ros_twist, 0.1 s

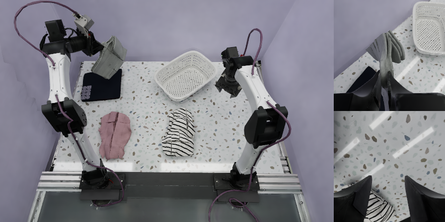R 381 -271 186, 31 -25 -92, -61 -80 2, 55. L 528 308 335, 68 -65 -33, -69 -73 2, 9. Camera -163 11 970, 49 0 -87, 1 -100 0

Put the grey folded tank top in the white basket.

right_twist: {linear: {x: 0.000, y: 0.000, z: 0.000}, angular: {x: 0.00, y: 0.00, z: 0.00}}
right_gripper: {position: 0.056}
left_twist: {linear: {x: -0.037, y: -0.274, z: 0.044}, angular: {x: 0.06, y: 0.05, z: 0.06}}
left_gripper: {position: 0.000}
